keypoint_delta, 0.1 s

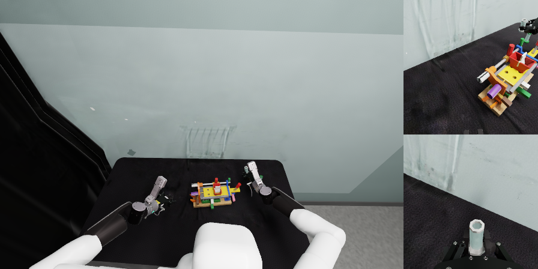R 315 1064 728, -21 39 90, 92 -24 32, 20. L -143 1020 519, 46 62 64, 81 0 -58, 13. Camera 1197, 2 71 70, 100 -3 0

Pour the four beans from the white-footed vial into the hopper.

R481449486514505499474509490 L500500500504500497496501503
